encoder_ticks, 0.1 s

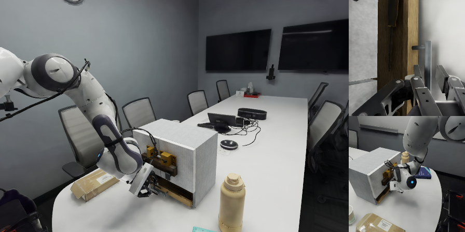R joints 8 58 -17 -103 -136 161 60, 612 -131 49, 53 -42 -74, -78 10 -62, 29. Camera 64 -586 664, 81 50 -30, 51 -86 -3
2137,2708,1854,875,495,3884,2731,29

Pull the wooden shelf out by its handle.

2130,2735,1859,906,496,3888,2730,28
